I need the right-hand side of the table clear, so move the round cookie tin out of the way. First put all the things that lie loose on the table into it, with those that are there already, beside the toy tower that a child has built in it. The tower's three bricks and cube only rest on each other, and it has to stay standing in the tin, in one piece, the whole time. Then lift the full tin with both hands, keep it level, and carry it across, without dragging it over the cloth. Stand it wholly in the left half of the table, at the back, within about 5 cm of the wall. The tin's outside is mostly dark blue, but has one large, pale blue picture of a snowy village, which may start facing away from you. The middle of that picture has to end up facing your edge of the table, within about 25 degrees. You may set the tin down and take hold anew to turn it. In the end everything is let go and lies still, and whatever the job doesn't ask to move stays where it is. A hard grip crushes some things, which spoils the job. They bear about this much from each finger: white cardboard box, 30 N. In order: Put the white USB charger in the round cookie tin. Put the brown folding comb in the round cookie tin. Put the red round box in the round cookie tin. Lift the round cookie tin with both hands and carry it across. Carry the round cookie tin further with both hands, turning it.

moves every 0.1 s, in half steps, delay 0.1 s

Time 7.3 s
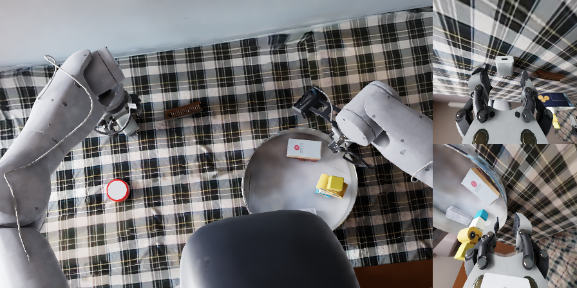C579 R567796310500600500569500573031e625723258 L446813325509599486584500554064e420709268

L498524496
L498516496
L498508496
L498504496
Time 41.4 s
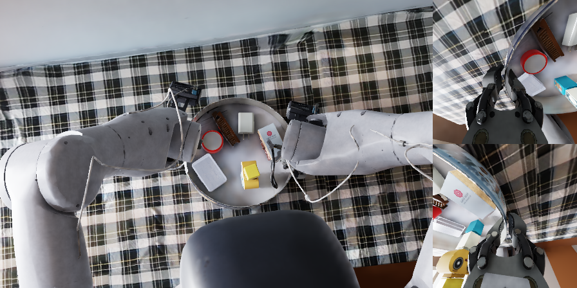C579 R543809298500600500597500477026e591684287 L481809313504598517597500477025e442681276

L500498504500500500505
R498500496
R498500496
hold
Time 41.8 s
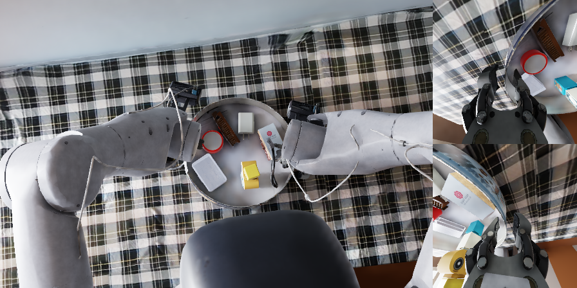C579 R543809298500600500597500477029e591684287 L481809313504598517597500477030e442681276

R498488502500498500500 L499498494502494500500
R500474504 L497498488506488499500
R502472520502482500500 L497498475508478497500
R504478535504470498500e476462499 L496498465510470497500
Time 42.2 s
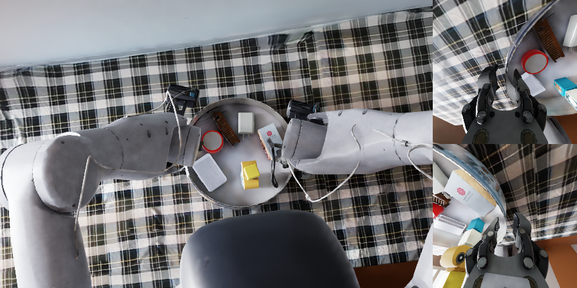C579 R542805300499600500599501486029e590681287 L480808311502597524599501489030e438682275

R506488551506462499500e462466501 L502500454512464497500
R505494559508454499500 L504500450512462497500
R503498561508454497500 L508500451510466499500
R497498560508454497500 L510500455510468499500
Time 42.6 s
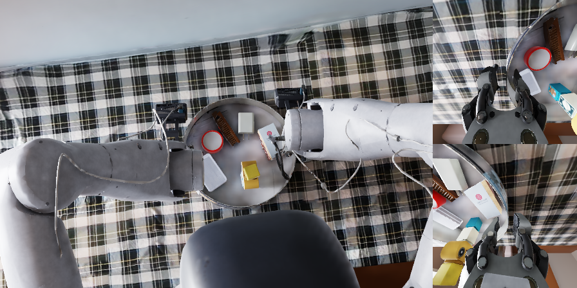C579 R542804309499600503599501514029e584677287 L479808304495594533599501513030e433686275

R489498559508452499500 L511502455510468499500
R487498557508452501500 L511502455510468501500e518530504
R481498554506452501500 L515502456512466503500e537528509
R477500554506454501500 L517500458513466506500
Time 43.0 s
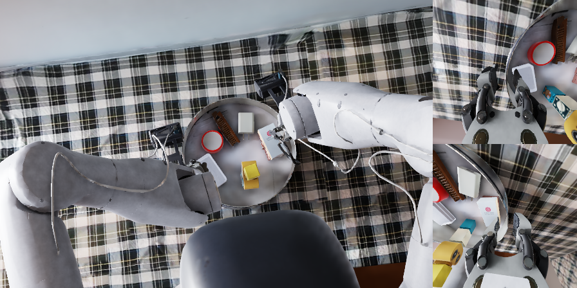C579 R539804320495600507587501548029e577676288 L481807297484590540593500537030e435694275

R470502549506454501500 L524502451511460507500
R469502543506454503500 L530500449513458508500
R469508537506458503500 L534500456511462507500
R474514531504466500500 L529502461509466507500e586512502
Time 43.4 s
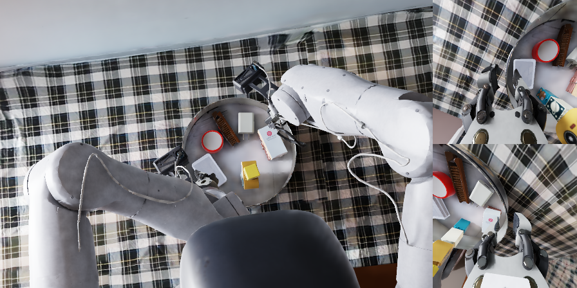C579 R532804329490599508567501575029e571678289 L485807289467585541578500563030e446701276

R484526516502480500500 L523500475507476505500e580490502
R495532507502492500500 L515496490507486507500
R502524500 L504498498503492504500
R500510500 L502502496e514494500
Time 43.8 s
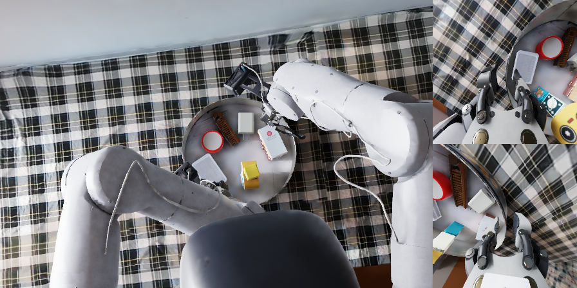C579 R530809330489599508560500580029e568682289 L488807285458582540569499572030e457702276

Le508492501
hold
hold
R500500502500500500471 L500500500500500500470
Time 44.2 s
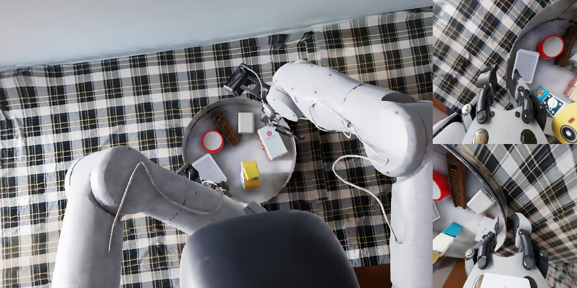C579 R530809331489599508559500580029e568683289 L488807285459582540569500573030e458702276

R502500500500500500471 L500500500500500500470
R502500500500500500484 L500500500500500500483
hold
hold
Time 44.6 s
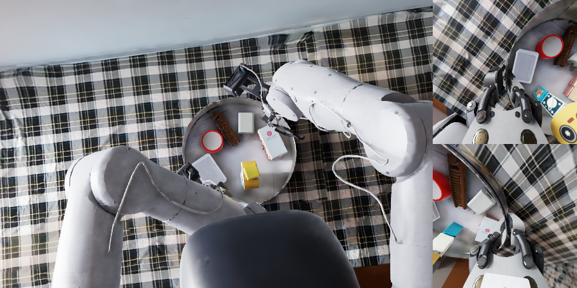C579 R530809330488599508559500581003e568683289 L488807285459582540569499572003e458701276

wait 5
R502496500 L500496500
R500492500 L500492500
R500482502 L500482502e522462501
R500474504 L500476504e528450501
R499470506 L497472508
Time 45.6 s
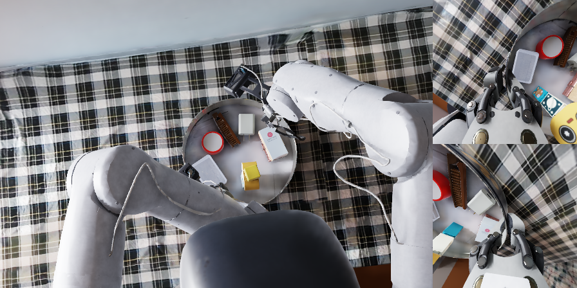C579 R530807330489599508559500581003e568681289 L488804284459582539569500573003e460697276

R497470506 L495472507
R495476505500506500499 L487480510500506500497
R491482507500510500499 L477484519500510500497e498458500
R485488506502516500499 L460492531502516500497e490452501
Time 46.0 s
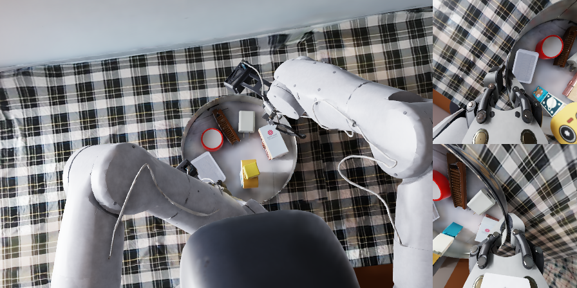C579 R530803330489599508562501578003e569678289 L486800286461583540571500570004e459690277

R481492508502522500499 L447494542502522502497
R471494505502528500499 L431496554502530502497
R468496502500534502499 L422498561502534502497
R458496499500536502499 L413498570500536502497
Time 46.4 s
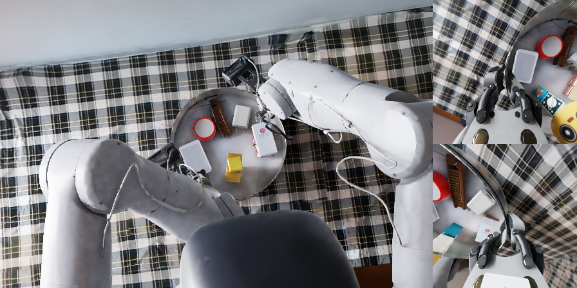C579 R526803330492599510577500563003e567679289 L475800297470582549585499553003e452681276

R454496498500538502499 L410498574500538502497
R448496498502538502498 L410496578502538502497
R446496495502540502498 L414496578502540502497
R442496495502540502498 L418496581502540502497
